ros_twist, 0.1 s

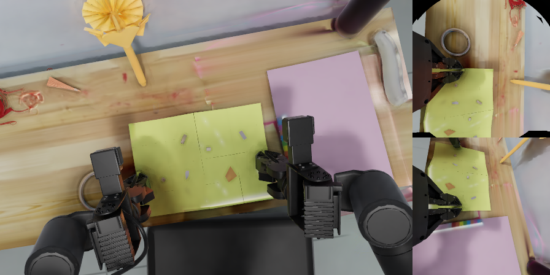R 323 -79 20, 31 25 -92, 13 -97 -22, 9. L 273 199 19, 33 6 -94, 19 -98 0, 9. Camera 301 5 852, 8 6 -100, 0 -100 -6

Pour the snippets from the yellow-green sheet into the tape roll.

right_twist: {linear: {x: 0.000, y: 0.000, z: 0.000}, angular: {x: 0.00, y: 0.00, z: 0.00}}
right_gripper: {position: 0.000}
left_twist: {linear: {x: 0.006, y: -0.001, z: 0.011}, angular: {x: 0.00, y: 0.00, z: 0.00}}
left_gripper: {position: 0.000}
